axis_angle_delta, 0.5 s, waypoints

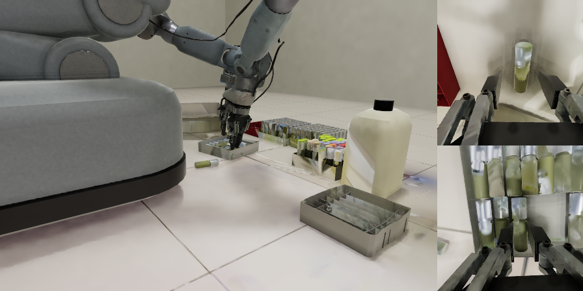R 305 -30 23, -4 17 -98, 97 23 0, 19. L 427 177 19, 0 17 -99, -100 -6 -1, 49. Camera -275 -802 310, 53 80 -28, 83 -55 0

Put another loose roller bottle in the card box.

right position: -0.2 0.1 -0.1; rotation: -0.30 -0.56 0.77 0.1; gripper: 3.1
left position: 0.0 0.0 0.0; gripper: 5.0
